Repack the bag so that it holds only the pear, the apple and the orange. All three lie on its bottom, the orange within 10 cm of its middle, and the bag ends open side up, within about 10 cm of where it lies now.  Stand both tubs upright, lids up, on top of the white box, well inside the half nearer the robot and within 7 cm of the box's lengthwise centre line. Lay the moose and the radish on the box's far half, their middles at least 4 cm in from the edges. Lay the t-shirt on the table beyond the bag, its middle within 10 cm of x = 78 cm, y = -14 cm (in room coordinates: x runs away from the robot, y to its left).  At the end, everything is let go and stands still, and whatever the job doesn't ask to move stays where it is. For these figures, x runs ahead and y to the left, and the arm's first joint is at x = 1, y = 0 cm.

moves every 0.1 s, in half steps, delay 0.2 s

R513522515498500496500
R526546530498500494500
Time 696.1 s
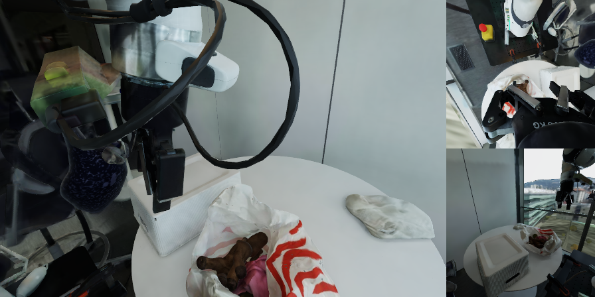C525 R472548313473596507452481586088e382464260

R533560541497502492500
R536574549497502490491
R540578553497504490491
R538572553497504490493
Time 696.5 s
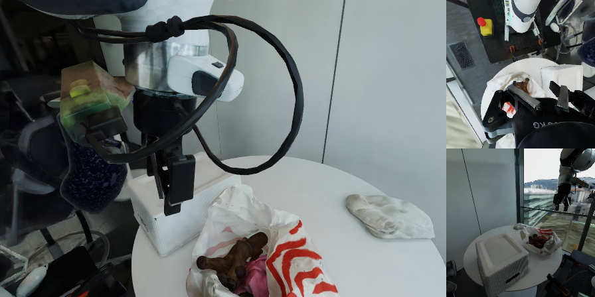C525 R475553316476597506451482585086e385463261

R538572555497504490500
R540572557497504490495
R538570555499504490495
R538572555499506490492
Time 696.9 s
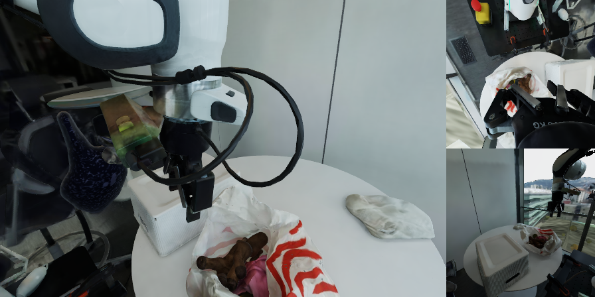C525 R481564323481598504450487586078e392460267

R540574555499506490500
R538570553499506492500
R538572555499506492500
R540572557499506490500
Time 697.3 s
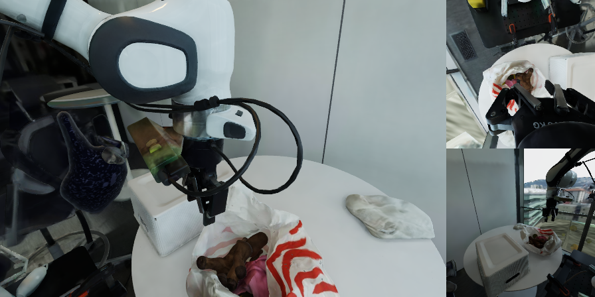C525 R486574330486599502450491586069e400459274

R542568557499506490500
R543568560499506490491
R545566560499506490491
R546564556499504492494
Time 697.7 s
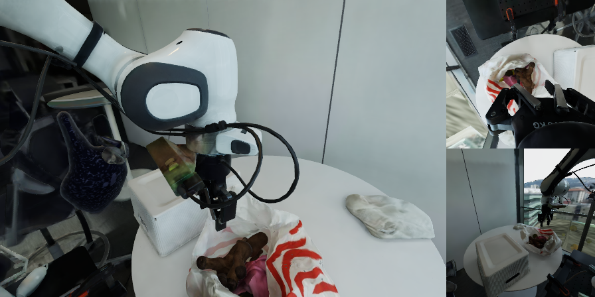C525 R491585337491600501450495587068e408459282

R537546543500504494500
R533540539500504494496
R529532536500506494495
R527528534500506494500
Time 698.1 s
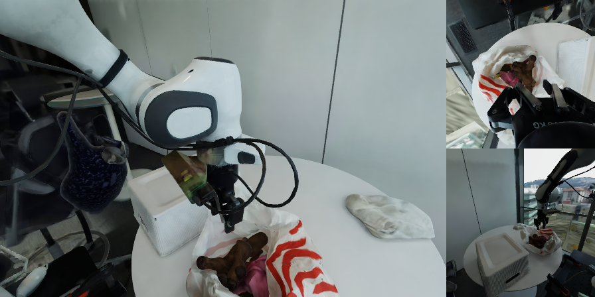C525 R496594343495600500450498587060e416460290

R524524532500504494500
R522522528500504494500
R520518524
R518516522
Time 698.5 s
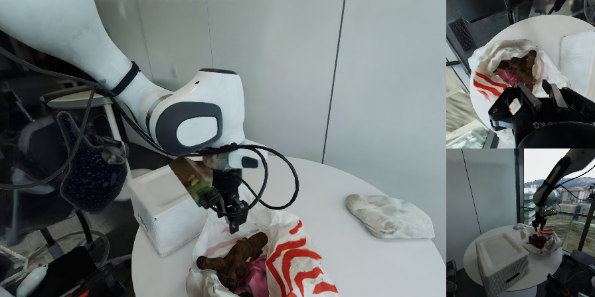C525 R498598346497600500451499587055e421462294

R519514520
R519514520
R517510519500502496500
R513506517
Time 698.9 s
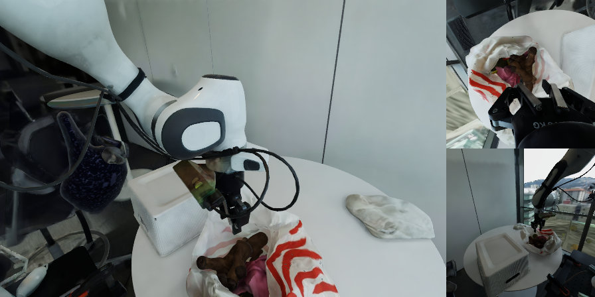C525 R500601348498600499451500587055e423463296

R509502515
R509500513
R509498511
R507498507
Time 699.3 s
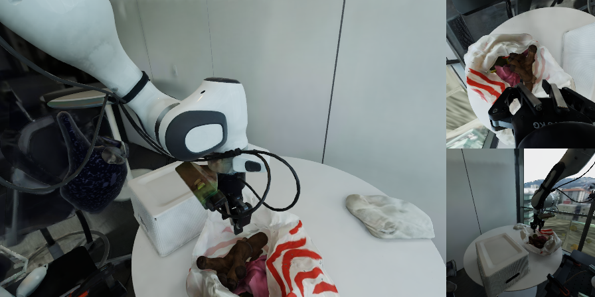C525 R501602349498600499451500587055e424464298

R504500504
hold
hold
hold
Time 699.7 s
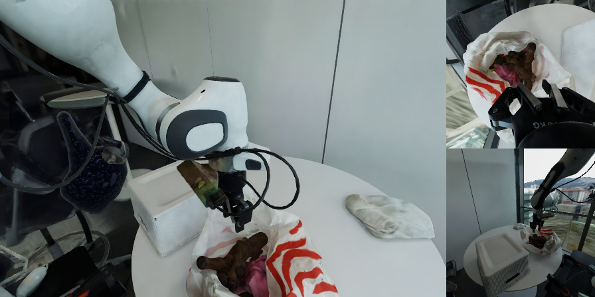C525 R502602351499600500452500588055e425464298

hold
hold
R479518490500502498500
R457538483500506498500
R442552477500506500500
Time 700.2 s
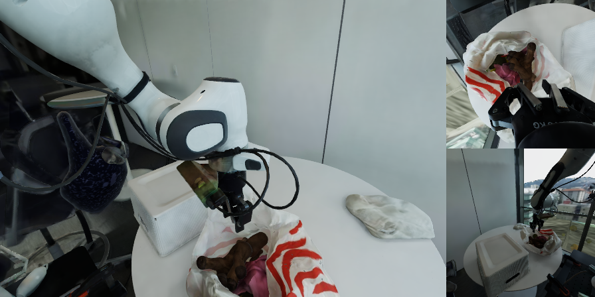C525 R502602351500600500452500588055e425464298

R428560472500506500500
R424562470500508500500
R426556470500508500500
R434564471500506500500
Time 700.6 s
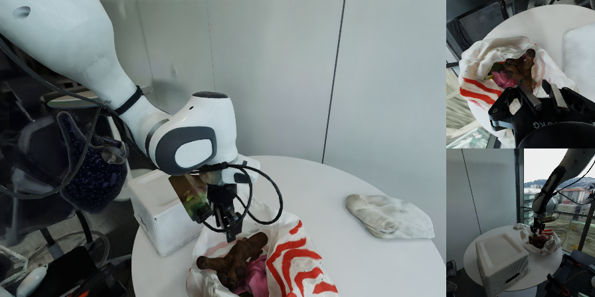C525 R495610349500600499455501589055e425464299

R442572473500506500500
R459558481
R473562486
R485560491
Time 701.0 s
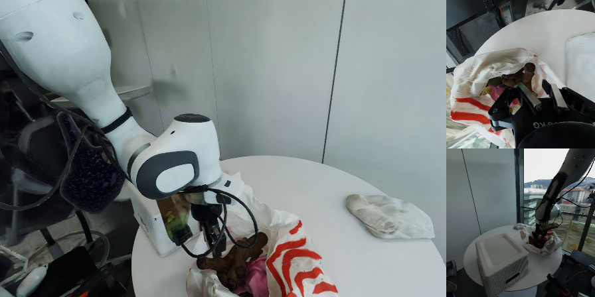C525 R486619345500600499457501590055e426465302

R491552493
R492550495
R494544496
R498538496
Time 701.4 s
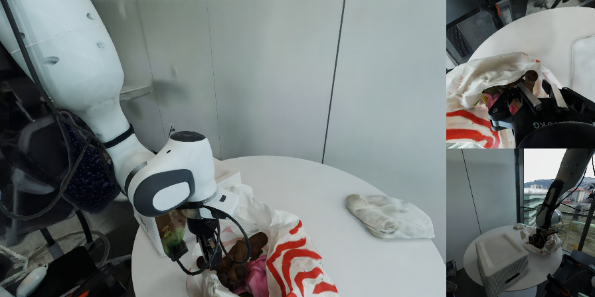C525 R484627344501600499457502590055e431469307

R502532496
R504526496
R506518494
R506516494
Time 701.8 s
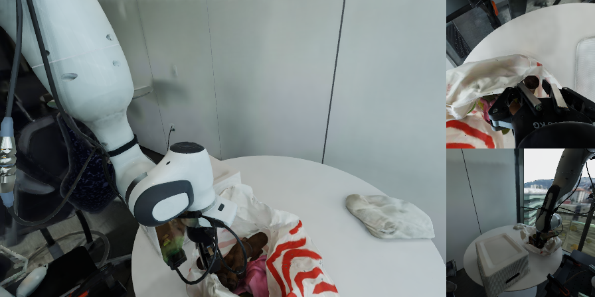C525 R483633345501600498458502591055e434471310

R505518492
R505524490
R503526490
R503524488
